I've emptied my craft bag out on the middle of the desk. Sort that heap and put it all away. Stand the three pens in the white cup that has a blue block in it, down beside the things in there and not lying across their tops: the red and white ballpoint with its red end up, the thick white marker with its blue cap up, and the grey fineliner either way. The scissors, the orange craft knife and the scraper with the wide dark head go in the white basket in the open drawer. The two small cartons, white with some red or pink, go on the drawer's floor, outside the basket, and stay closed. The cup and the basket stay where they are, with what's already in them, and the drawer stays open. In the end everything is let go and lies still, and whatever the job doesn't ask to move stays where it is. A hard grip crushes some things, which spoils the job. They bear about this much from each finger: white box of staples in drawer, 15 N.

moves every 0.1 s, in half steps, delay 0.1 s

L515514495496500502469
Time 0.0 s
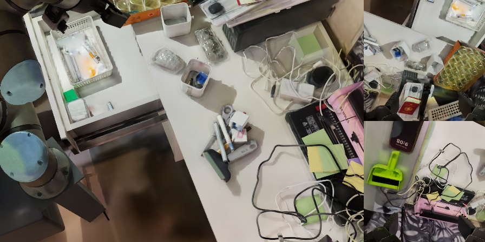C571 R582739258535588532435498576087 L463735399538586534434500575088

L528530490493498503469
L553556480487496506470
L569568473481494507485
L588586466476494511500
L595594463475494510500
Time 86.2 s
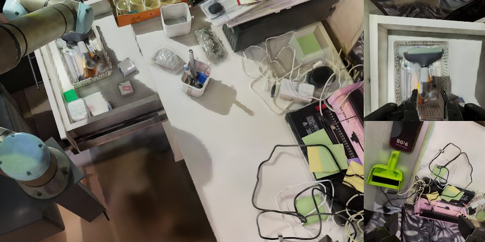C571 R582739258535588532435498576087 L413834442510599496592493539035

done
